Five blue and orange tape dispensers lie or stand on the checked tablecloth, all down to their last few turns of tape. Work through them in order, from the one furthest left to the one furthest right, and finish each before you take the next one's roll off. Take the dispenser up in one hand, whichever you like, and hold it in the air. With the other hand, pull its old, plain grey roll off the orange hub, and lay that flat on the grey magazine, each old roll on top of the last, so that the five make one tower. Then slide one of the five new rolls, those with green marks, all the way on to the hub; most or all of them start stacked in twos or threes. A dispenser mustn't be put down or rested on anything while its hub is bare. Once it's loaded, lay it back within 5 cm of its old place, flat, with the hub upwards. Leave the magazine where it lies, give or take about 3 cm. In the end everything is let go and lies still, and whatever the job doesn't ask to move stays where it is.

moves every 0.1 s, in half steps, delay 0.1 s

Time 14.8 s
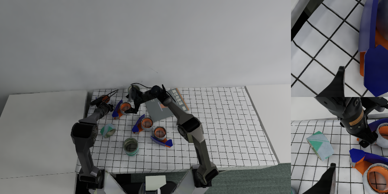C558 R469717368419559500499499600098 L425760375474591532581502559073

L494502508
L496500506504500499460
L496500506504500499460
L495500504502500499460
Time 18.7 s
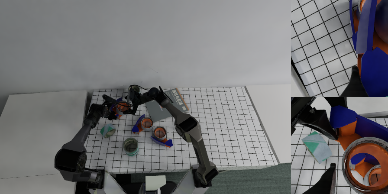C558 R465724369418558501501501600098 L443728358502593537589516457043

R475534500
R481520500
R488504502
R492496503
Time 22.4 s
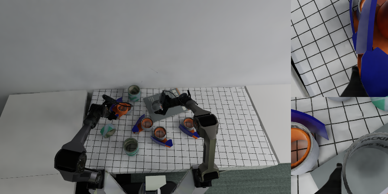C558 R519751382433572518523497597083 L443728358502593538589516456043

R508512493
R508512493
R508510493
R508510493
R506506494
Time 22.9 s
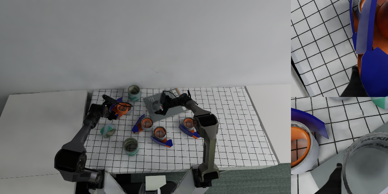C558 R519751381433572518523497597083 L443728358502593538589516456043

R503504495
R501502496
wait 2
R499514496496500495490
R496526495493498492490
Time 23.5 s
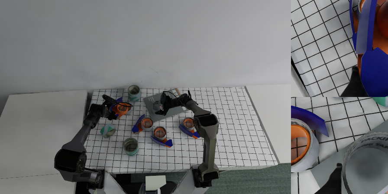C558 R520752381433572518524498597083 L443728358502593538589516456043

R494532496494498494490
R494530502496498495490
R493518504
R494510508
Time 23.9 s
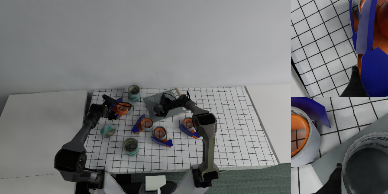C558 R521758379436575513523503597083 L443728358502593538589516456043

R494504508
R494504508
R496504508
R496504508
R494504508504500499516
R494504506504500499516
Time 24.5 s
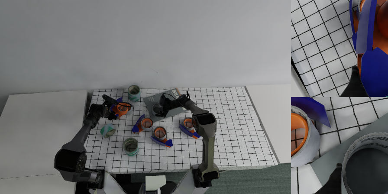C558 R521758380436576513523503597083 L443728358502593538589516456043

R496504506504502499513
R497498505
R499494504
R499494503
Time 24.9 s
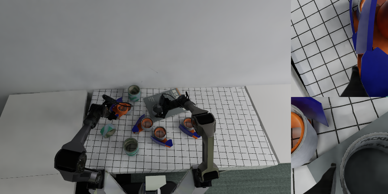C558 R520760380437576514524502597097 L443728358502593538589516456043

R500494500
R503492501
R507490502
R512470498
R515452495
R527428493
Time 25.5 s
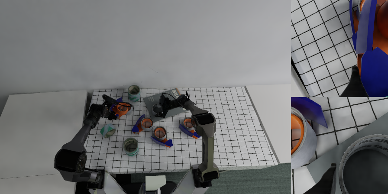C558 R520758381436576515524500597097 L443728358502593538589516456043

R536414488
R513416500499506503500
R484420516499512504500
R442432542503520509500
